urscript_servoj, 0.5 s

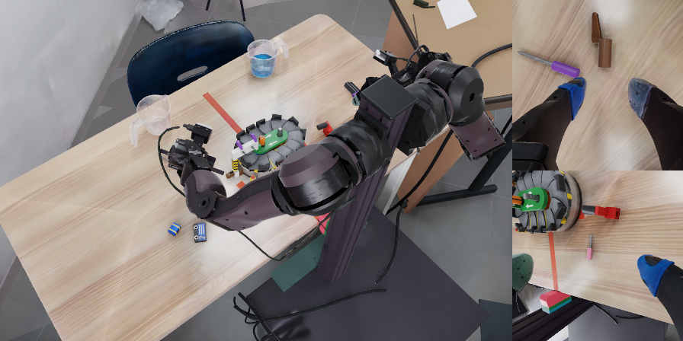R joints -21 30 35 103 75 10 -71, 222 -242 156, 44 50 -75, -4 -82 -57, 93. L joints -45 -32 52 50 -22 -36 29, 382 191 53, 37 -25 -90, -80 -58 -16, 38. Camera -261 462 1105, 43 -31 -85, -59 -81 0
servoj([-0.3738, 0.5229, 0.6071, 1.7974, 1.3093, 0.1689, -1.2359]) # right
rq_move(1) # right
servoj([-0.7870, -0.5548, 0.8993, 0.8799, -0.3926, -0.6350, 0.4981]) # left
rq_move(152) # left

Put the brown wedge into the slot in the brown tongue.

rq_move(0) # right
servoj([-0.8432, -0.4482, 0.9506, 0.6735, -0.3067, -0.6376, 0.3682]) # left
rq_move(153) # left
